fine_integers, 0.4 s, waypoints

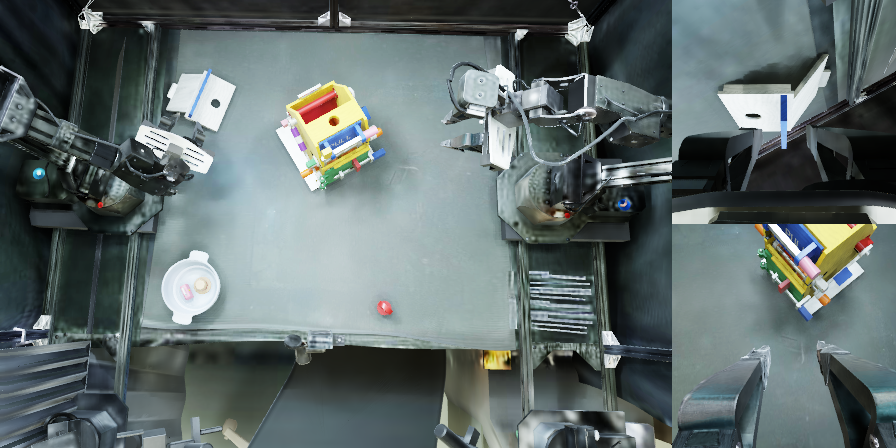R 33 -194 322, 8 64 -76, 99 -11 1, 30. L 139 313 84, 76 6 -64, 29 86 41, 34. Camera -267 -11 1064, 19 0 -98, 2 -100 1
3258,-19416,32214,-19219,-17354,-7134,3035,13916,31321,8441,5648,22206,3382,3427

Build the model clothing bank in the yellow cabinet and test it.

3329,-19040,32836,-19212,-17227,-7215,3054,14471,31308,8283,5649,22161,3496,3500
